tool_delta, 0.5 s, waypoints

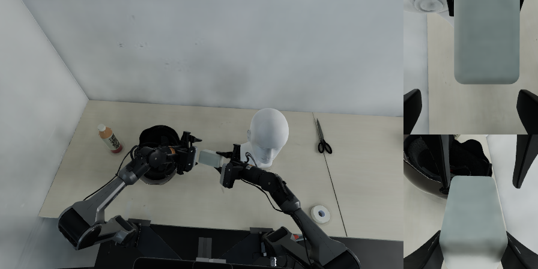R 77 738 332, -68 49 55, 16 -64 76, 50. L -11 742 370, 66 63 41, -17 66 -73, 88. Camera 1012, 1 86 52, 100 -2 0

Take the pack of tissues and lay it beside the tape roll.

R437496372439490533458 L433485455508489488501
